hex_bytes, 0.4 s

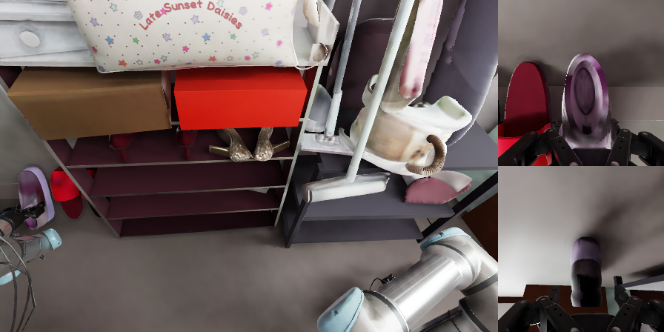R 667 1045 262, 80 50 33, -38 0 92, 87. L -848 1007 574, -7 50 86, -100 0 -8, 72. Camera 1134, 4 77 63, 100 -6 0

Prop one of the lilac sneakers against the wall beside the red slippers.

7FC8008547FE80880674E80580380380080080000A
